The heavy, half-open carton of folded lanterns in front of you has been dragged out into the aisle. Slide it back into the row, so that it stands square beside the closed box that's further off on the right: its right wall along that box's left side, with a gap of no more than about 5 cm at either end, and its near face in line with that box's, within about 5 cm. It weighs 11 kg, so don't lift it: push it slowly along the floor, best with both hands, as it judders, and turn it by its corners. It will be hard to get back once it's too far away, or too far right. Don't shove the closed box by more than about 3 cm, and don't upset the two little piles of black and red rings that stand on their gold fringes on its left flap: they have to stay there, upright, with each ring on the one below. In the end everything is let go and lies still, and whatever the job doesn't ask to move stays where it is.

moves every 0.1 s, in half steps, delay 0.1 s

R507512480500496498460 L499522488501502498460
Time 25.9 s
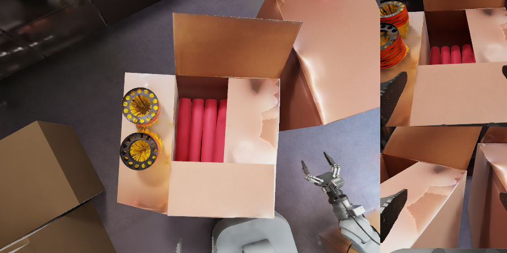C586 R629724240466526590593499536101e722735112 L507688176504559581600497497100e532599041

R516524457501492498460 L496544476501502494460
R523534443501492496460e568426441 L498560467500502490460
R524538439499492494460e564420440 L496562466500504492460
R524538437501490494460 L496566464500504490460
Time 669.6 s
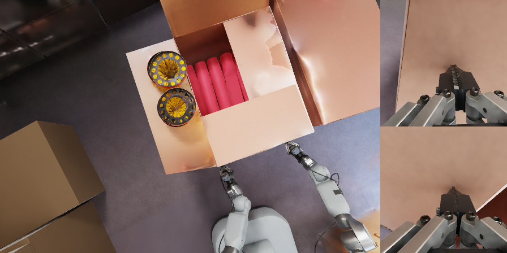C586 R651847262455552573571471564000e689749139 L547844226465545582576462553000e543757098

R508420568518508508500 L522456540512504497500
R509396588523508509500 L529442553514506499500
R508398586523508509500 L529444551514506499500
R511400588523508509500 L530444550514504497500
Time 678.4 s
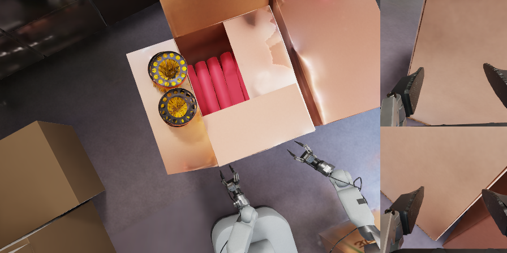C586 R659831246440553560554471579082e711741127 L556840211464544582576462553080e541759086

R506488480502500500518 L508496473500500498520e506504466
R505490485500500502507 L505496476500500500509e509504467
R505488488 L503498477
R507488488 L506496480
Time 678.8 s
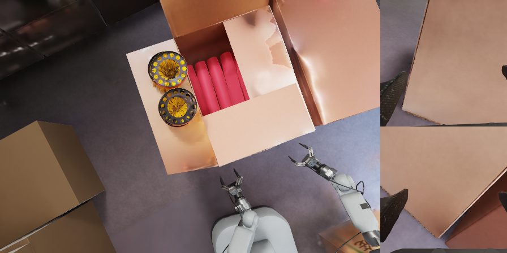C586 R660829242440553560554471579100e715739123 L558838207465544583576461553100e541759081

R506490490 L502496481
R504490493 L504498481
R504490493 L504500481
R506490490 L504498481e507500476
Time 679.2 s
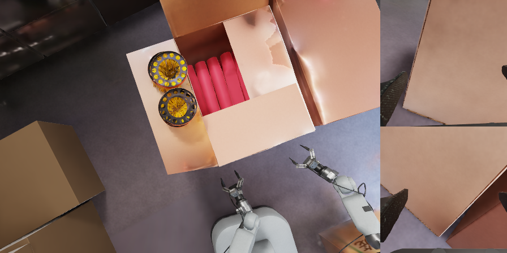C586 R661827240440553560554471579100e717738120 L558837204465544583575461553100e541759078

R505494495 L501500485e509502477
R502496500 L500504490
R501496504 L501504496
R503496503 L501502496
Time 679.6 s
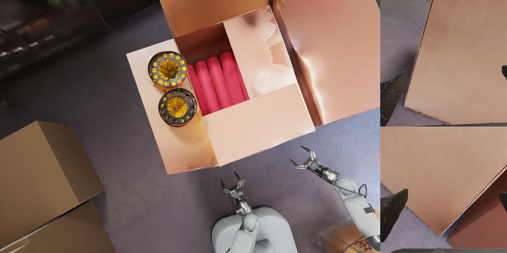C586 R661827239440553560554471579100e718738119 L559836203465544583576461553100e542759076

R503496503 L501504494
R503496503 L499504494
hold
hold
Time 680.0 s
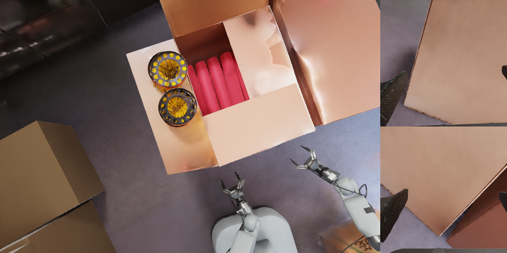C586 R661827239440553560554471579100e718738119 L559837203465544583576461553100e542759076

hold
hold
hold
hold
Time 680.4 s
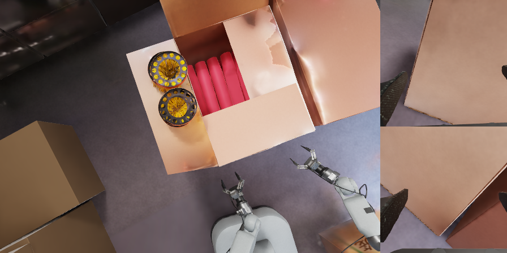C586 R661827239440553560554471579100e718738119 L559837203465544583575461553100e542759076

hold
hold
hold
hold
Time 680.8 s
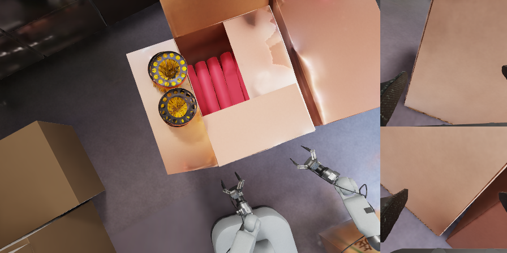C586 R661827239440553561554471579100e718738119 L559837203465544583575461553100e542759075

hold
hold
hold
hold
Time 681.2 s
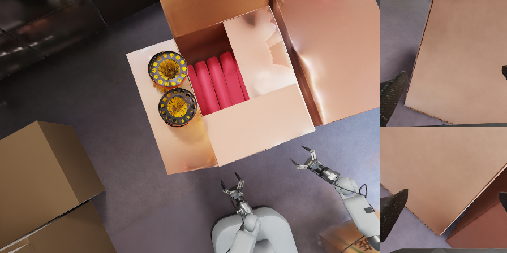C586 R661827239440553561554471579100e718738119 L559837203465544583575461553100e542759075

done
